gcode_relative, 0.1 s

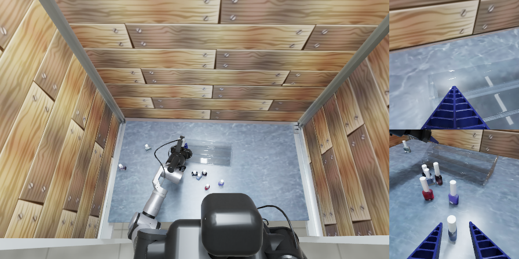R 211 -140 110, 80 43 -42, 48 -88 0, 42. L 546 126 91, 81 -27 -52, -30 -95 1, 0. Camera 34 55 1302, 45 1 -89, -1 -100 -2

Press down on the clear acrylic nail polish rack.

T1 G91 G1 X-1.2 Y1.0 Z-1.5 A0.0 B0.0 C0.0 S41.5
T2 G91 G1 X-0.6 Y-0.1 Z-2.2
